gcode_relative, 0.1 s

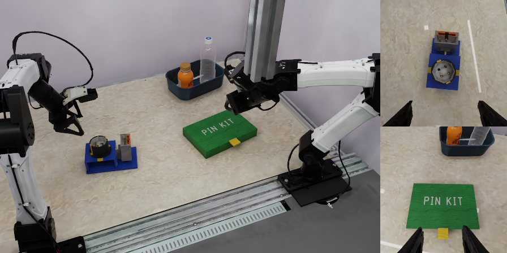R 221 -232 181, 71 14 -69, 21 -98 2, 49. L 309 236 177, -6 -50 -86, -99 11 1, 79. Camera -643 245 909, 72 -27 -64, -36 -93 -1

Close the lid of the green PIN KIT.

T1 G91 G1 X0.2 Y-0.2 Z-0.9 A-0.3 B0.1 C-0.1 S49.7
T2 G91 G1 X0.0 Y0.0 Z0.0 A0.0 B0.0 C0.0 S79.7
